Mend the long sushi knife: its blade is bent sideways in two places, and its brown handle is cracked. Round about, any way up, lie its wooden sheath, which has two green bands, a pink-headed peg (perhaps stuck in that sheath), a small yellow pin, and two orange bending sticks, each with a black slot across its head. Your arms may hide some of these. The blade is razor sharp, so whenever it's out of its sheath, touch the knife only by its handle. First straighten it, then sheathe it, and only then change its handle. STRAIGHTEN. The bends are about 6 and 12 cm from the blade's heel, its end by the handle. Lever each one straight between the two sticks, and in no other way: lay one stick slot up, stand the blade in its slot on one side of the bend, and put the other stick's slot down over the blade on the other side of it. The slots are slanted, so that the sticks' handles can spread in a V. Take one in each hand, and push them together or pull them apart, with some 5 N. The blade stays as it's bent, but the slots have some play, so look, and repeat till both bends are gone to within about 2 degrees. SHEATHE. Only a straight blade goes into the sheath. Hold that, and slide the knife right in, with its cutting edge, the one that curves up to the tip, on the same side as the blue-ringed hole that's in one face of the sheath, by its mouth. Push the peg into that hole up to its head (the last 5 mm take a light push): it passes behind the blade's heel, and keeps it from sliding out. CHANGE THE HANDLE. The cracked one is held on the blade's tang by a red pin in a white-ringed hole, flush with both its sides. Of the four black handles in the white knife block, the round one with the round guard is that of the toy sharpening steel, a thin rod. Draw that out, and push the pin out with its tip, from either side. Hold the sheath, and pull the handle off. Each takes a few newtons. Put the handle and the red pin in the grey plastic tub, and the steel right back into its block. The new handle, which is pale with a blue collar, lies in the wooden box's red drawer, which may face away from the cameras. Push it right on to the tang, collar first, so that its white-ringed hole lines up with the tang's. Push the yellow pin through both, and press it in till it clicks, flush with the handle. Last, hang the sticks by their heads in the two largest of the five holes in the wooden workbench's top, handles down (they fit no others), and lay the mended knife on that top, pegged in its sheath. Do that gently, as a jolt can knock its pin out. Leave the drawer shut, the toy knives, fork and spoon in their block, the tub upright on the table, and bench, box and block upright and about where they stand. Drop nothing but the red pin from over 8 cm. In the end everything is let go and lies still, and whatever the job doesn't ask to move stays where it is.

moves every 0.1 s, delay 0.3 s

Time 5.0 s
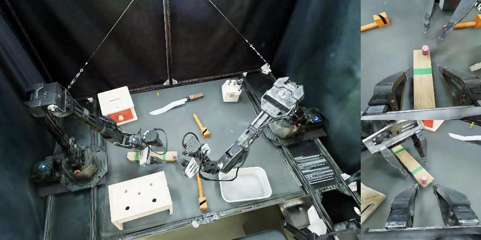C552 R497713365435556551560497580029 L485718368579562502503499400061

R491514515501502498500 L502499498
R495510511 L501499497
R498507505 L501499498
R499506503 L501499497
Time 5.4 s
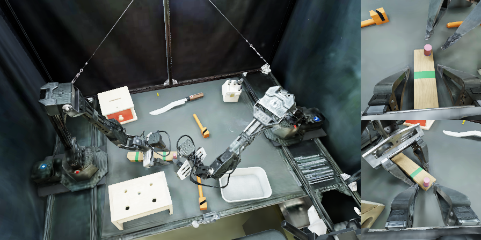C552 R494716365440556558568496573029 L487722368579562502504499400061

R499507503 L501499498
R499507503 L501499498
R499505503 L500500499500501500465
R499503503 L500500500500501500465
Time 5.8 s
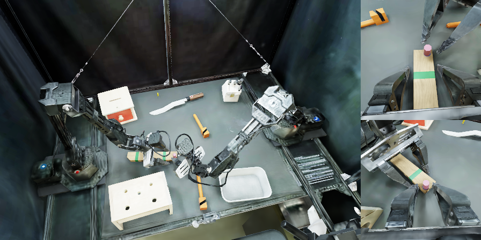C552 R493717367441556558569496573029 L487722368579561502503499400061

R499501502 L500500500500501500478
L500500502499500500484
L500499501499499500484
L499500502500499500484
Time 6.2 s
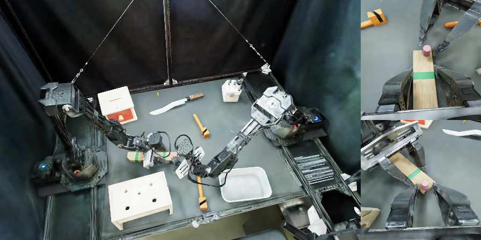C552 R493719368442556559568495573029 L487722367579561501501500400042

L500500502
hold
hold
hold
